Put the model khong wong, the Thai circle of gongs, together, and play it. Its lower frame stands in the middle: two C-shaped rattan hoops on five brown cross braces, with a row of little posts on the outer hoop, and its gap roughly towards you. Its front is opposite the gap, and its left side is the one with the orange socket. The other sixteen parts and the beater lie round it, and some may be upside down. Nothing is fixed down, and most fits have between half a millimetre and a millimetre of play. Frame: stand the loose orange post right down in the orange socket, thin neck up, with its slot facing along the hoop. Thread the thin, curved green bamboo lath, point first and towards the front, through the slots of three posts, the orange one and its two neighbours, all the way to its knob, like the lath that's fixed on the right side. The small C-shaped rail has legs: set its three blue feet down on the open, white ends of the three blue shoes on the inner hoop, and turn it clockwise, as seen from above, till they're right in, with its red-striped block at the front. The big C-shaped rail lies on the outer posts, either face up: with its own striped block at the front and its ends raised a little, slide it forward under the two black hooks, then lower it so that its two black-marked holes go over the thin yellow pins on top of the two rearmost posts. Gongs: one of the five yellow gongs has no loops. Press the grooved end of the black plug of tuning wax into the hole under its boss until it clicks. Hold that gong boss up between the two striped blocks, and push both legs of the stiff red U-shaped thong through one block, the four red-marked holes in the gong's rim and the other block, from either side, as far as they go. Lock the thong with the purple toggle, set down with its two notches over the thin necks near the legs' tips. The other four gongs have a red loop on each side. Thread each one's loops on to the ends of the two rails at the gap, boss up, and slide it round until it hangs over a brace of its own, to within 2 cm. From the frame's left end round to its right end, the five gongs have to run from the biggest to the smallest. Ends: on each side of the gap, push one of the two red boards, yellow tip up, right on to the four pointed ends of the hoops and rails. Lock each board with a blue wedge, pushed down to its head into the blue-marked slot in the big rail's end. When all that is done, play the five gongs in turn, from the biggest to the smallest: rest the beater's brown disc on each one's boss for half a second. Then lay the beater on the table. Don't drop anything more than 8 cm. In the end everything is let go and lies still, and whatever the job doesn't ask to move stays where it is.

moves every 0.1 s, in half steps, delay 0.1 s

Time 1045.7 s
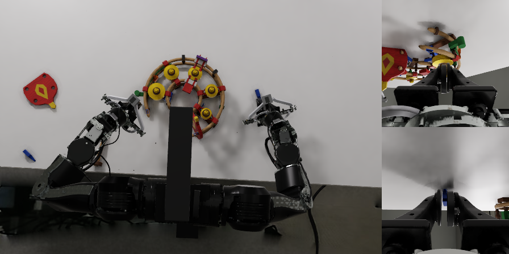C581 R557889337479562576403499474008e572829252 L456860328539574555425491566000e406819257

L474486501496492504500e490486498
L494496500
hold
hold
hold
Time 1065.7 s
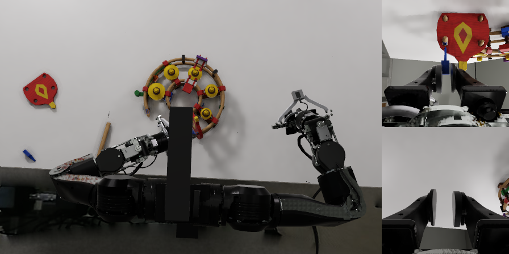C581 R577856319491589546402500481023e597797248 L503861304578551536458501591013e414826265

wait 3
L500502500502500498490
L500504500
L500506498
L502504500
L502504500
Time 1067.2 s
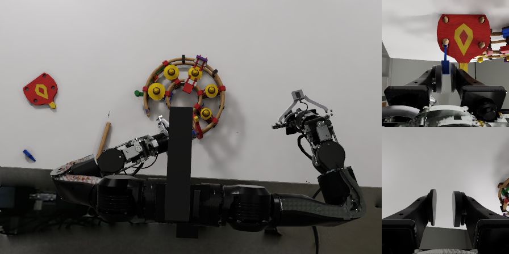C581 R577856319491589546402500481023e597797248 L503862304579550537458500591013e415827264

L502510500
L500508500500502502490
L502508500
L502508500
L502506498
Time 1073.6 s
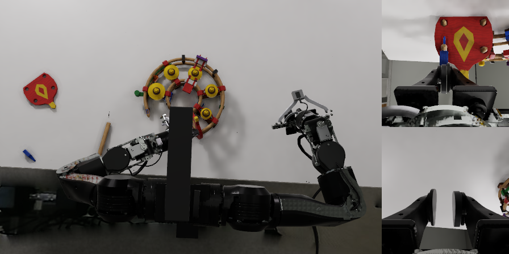C581 R577856319491589546402500481023e597797248 L506866306579550537458499591000e418829266

L500504494
L498504496
L498504496
L498504496
L500504498
hold
hold
L498504498
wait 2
L496492498
L494480498
L494468500
L492458506
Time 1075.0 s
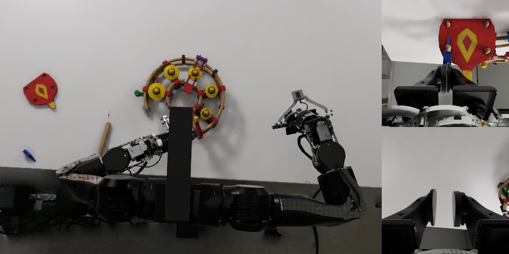C581 R577856319491589546402500481023e597797248 L505865303578553533460502591000e417829266

L495450512506496496500
L497458516508496494500
L497456518508496494538
L495454516506496494538
L495446516508496494528
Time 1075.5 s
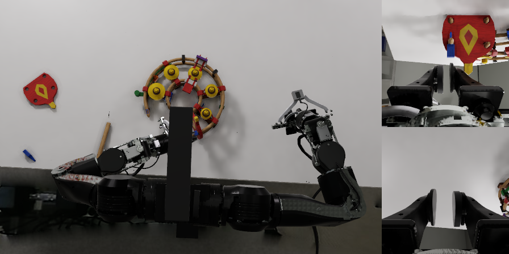C581 R577856319491589546402500481023e597797248 L504860302578554533460502592029e415827266

L495448516508496496508
L495448516508496496500
L497456518508496494500
L499468518508496494500
L501476516506496494500
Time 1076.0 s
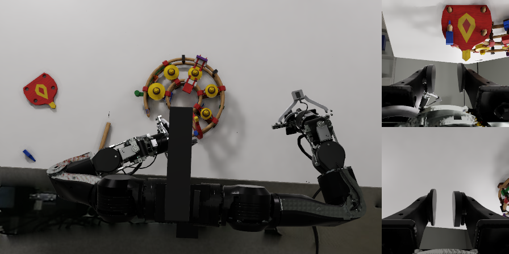C581 R577856319491589546402500481023e597797248 L503854302577554534460501591037e413825266

L503478516506496494500
L501478516508496494500
L501478516508496494500
L501478516506498494500
L502486510
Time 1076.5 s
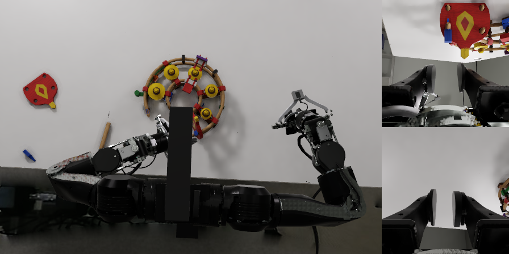C581 R577856319491589546402500481023e597797248 L502853303578552535459501591037e413825266

L502490508
L502494502
L502496502
hold
L496502510500496500500e500502498
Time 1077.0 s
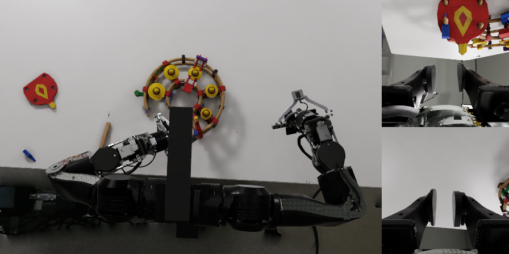C581 R577856319491589546402500481023e597797248 L503852304578551536458500591037e413825266

L483508535500482500500e502504492
L463516566498466498500e501506484
L434528595494450496500e503508476
L403534614494436494500e505510470
L367542624494424494500e506512464
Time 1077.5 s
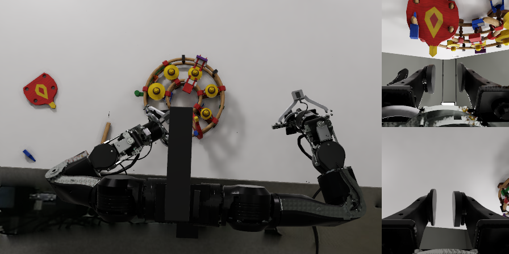C581 R577856319491589546402500481023e597797248 L490854323564549559432502573037e413826263

L329548617494414494500e506512460
L292554599494406496500e508512456
L265556568494404498500e508510454
L249558531492404500500e508508454
L243556493492406502500e506506456
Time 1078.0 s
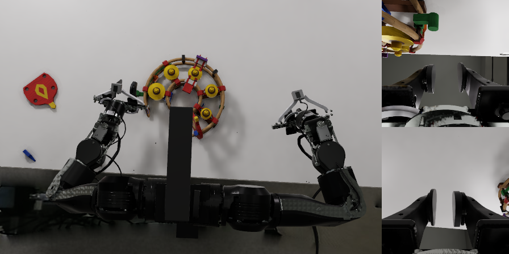C581 R577856319491589546402500481023e597797248 L439864346505548587400506502037e414828254

L256550456494412504500e506504458
L283544431494422504500e506502460
L322536419494436504500e507502466
L369528425494450504500e505500474
L424520447494470502500e503500484
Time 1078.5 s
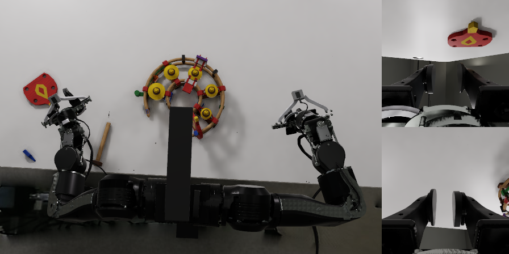C581 R577856319491589546402500481023e597797248 L388871333450549571419501442037e415828246

L471514473496488500500e504502492
L494510490
L502510494
L502508494
L502506496
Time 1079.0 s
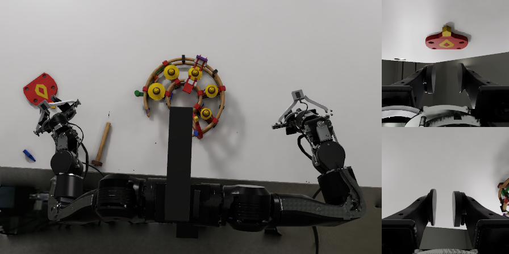C581 R577856319491589546402500481023e597797248 L386872331448549569421501439037e416828245

L502506496
L502506496
L500504496
L500502498
L500502498
hold
L498514500e504504504
L498540502e511512516
L502558504e519518523
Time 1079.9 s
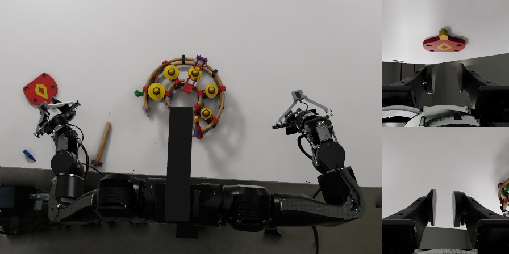C581 R577856319491589546402500481023e597797248 L384875330446549568421499438037e417829245

L510552506e519518523
L508526508e511510514
L506506510
L504496508
L504498506
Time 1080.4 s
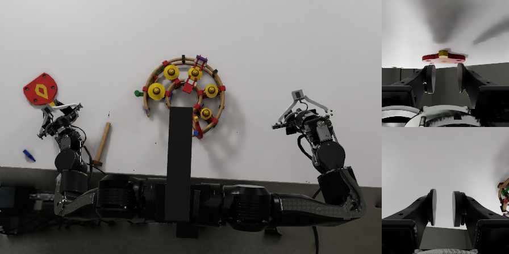C581 R577856319491589546402500481023e597797248 L385882330446550568421499438037e419831248

L504498506
L504498506
L504498504
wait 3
L500504502
L498508502
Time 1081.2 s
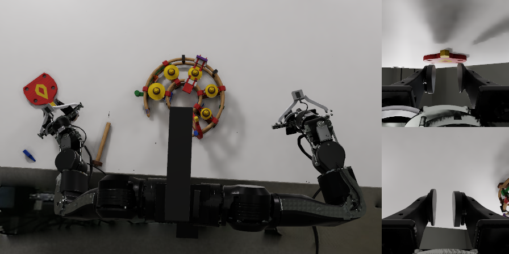C581 R577856319491589546402500481023e597797248 L385882331447550569421500439037e419831248

L498512502
L498512500
L500510502
L498508502
L498508502
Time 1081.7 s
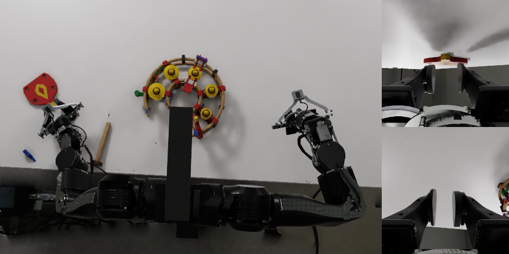C581 R577856319491589546402500481023e597797248 L385884331447550569421501439037e420832250

L498506500
L500506500
L500506500
L500506500
L498506500
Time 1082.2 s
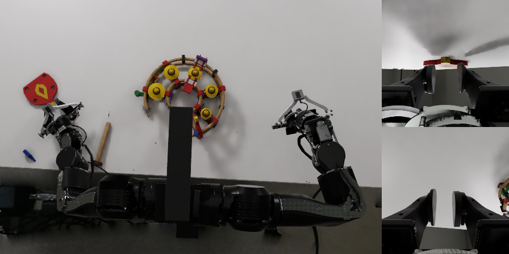C581 R577856319491589546402500481023e597797248 L385886331447550569421501439037e420832251

L498506502
L498506502
L500506502
L500506500500502502500
L500506500
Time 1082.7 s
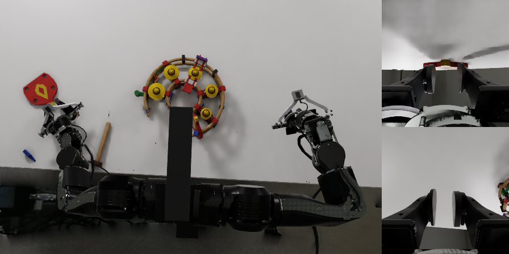C581 R577856319491589546402500481023e597797248 L384887332447549569421501439037e421833252

L498508498
L500506500
hold
hold
L500500500500500500463
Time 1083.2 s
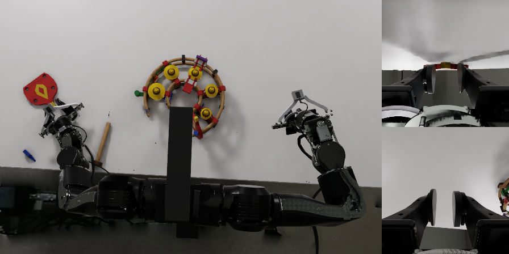C581 R577856319491589546402500481023e597797248 L384888332447549569421500439037e421833252

L500500500500500500463
L500500500500500500476
L500500500500500500484
L498500500500500500485
L498500500500500500485
hold
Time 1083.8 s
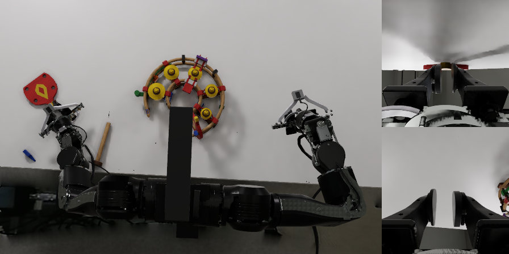C581 R577856319491589546402500481023e597797248 L384888332447549569420500439016e421833252

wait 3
L502488496
L502476494
L504470492
L494464490
L496464492
